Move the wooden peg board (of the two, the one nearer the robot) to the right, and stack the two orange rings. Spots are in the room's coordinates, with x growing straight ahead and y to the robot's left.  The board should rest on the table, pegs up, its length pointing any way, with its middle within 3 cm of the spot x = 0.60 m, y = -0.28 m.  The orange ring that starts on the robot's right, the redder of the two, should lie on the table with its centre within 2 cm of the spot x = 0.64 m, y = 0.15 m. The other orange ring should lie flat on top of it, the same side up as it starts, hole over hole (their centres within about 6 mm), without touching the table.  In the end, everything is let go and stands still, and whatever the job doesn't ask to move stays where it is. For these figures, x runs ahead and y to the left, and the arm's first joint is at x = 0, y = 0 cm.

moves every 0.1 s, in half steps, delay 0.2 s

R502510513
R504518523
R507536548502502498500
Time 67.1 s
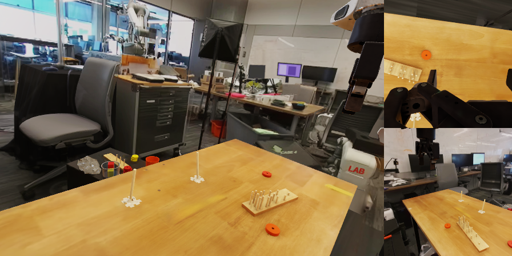C517 R576517348489598484443481420088e676423287

R511550569
R514556576505500497500
R516560583505500497500
R516562585505500495500
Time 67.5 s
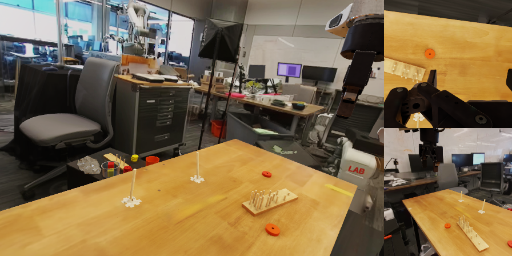C517 R577521353489598485441481421088e673422289

R515562589505500495500
R512548574
R510546575
R509546581505500497500
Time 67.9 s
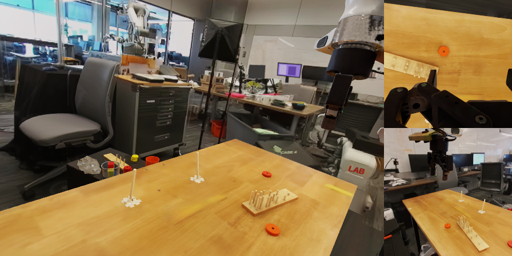C517 R579530363490599486440483422088e666421295

R511552590507500497500
R509542577505500497500
R511546578505498495500
R510548584505498495500
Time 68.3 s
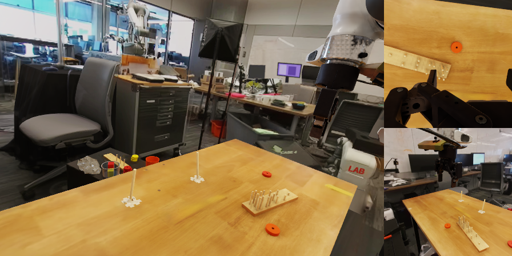C517 R580537373491599488439485422088e660420301

R511554590505498495500
R509546577
R511548580505500497500
R510550584505500497500
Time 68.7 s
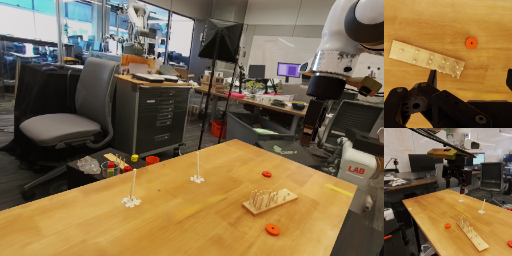C517 R582544382492599490438487422088e653421308

R511554590505500497500
R509546577
R509548579503498496500
R508552583505500497500
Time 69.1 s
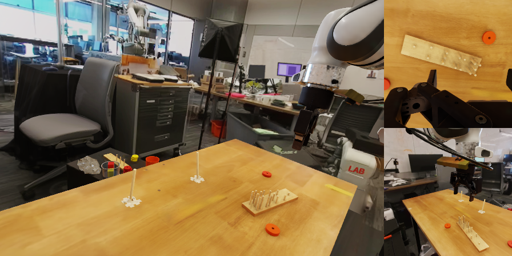C517 R583552392493599492437489423088e647422316

R507556589
R506548574
R507550577502500498500
R505552580
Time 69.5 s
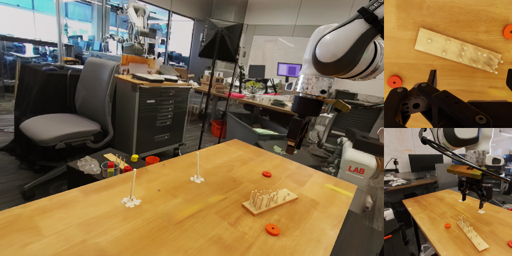C517 R585559401495600493437492423088e640425324

R505556589502500498500
R503548576
R503552578502502498500
R503554580
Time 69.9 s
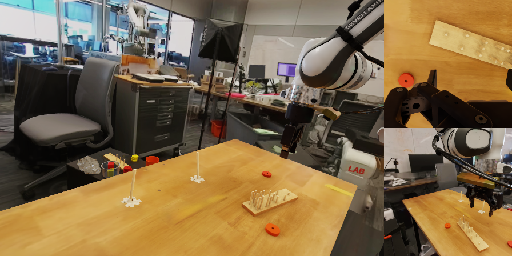C517 R587566411497600495436494423088e635430331

R504558586504502501500
R504548574
R505552578
R505554580504500501500
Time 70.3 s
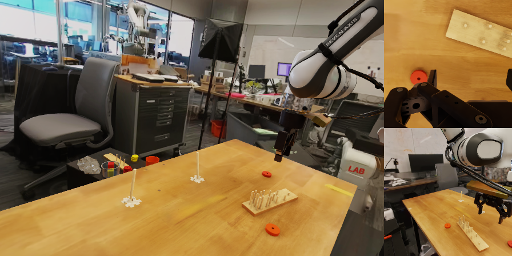C517 R588573420499600496435496424088e630435339

R505558589
R504550574504502501500
R504556574
R502558572502502500500
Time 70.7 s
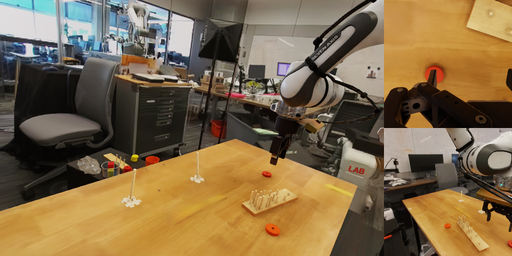C517 R590581430500600498435498424088e626442346

R501558569
R498550561
R498546551502500502500
R496542540
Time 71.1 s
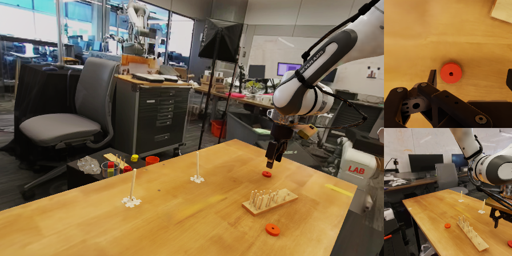C517 R591588438501600499434500425088e623449353

R496536532
R495532527
R493526523
R494520521
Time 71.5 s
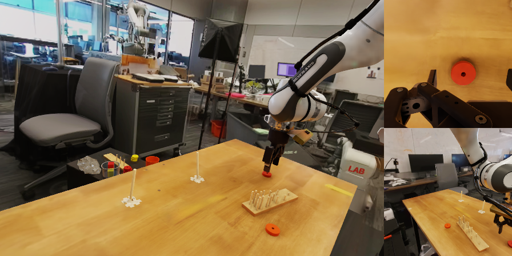C517 R592594442502600499434501425088e622455357

R493518517
R493520515
R493522513
R494520511
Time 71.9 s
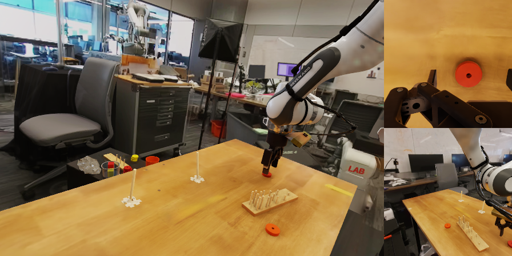C517 R592597444502600499434501425088e621457358

R494514511
R492508509
R492504509
R492502509
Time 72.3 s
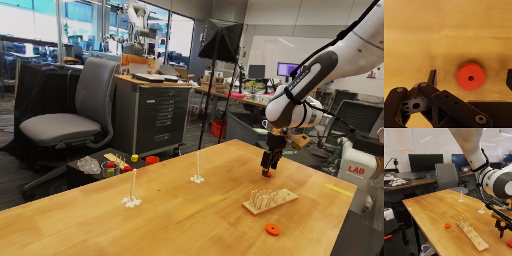C517 R592599444502600499434501425088e620459359

R497502507
R499502506
hold
hold
